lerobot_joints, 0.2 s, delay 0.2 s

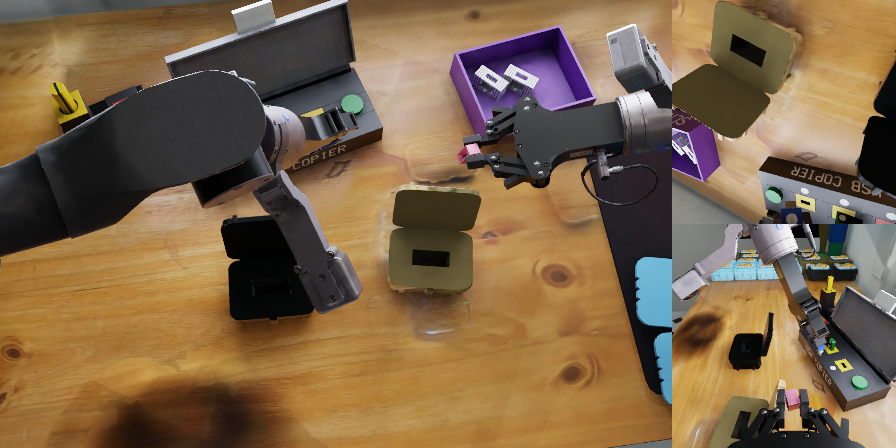R joints 62 53 -84 -66 66 -19 71, 448 -145 151, -1 96 -26, 100 1 1, 13. L joints -83 32 97 -98 24 3 -54, 490 10 111, 42 -31 -85, -23 87 -43, 20. Camera 125 14 812, 36 -2 -93, -5 -100 0
{"right_j1.pos": 61.9, "right_j2.pos": 53.2, "right_j3.pos": -83.9, "right_j4.pos": -65.8, "right_j5.pos": 66.1, "right_j6.pos": -18.7, "right_j7.pos": 71.5, "right_grip.pos": 19, "left_j1.pos": -83.1, "left_j2.pos": 32.4, "left_j3.pos": 97.1, "left_j4.pos": -97.6, "left_j5.pos": 24.3, "left_j6.pos": 3.0, "left_j7.pos": -53.6, "left_grip.pos": 29}

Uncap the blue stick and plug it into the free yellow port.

{"right_j1.pos": 63.3, "right_j2.pos": 53.2, "right_j3.pos": -86.0, "right_j4.pos": -65.6, "right_j5.pos": 66.9, "right_j6.pos": -19.4, "right_j7.pos": 71.1, "right_grip.pos": 0, "left_j1.pos": -85.4, "left_j2.pos": 20.4, "left_j3.pos": 99.8, "left_j4.pos": -85.0, "left_j5.pos": 23.5, "left_j6.pos": 1.9, "left_j7.pos": -63.9, "left_grip.pos": 0}
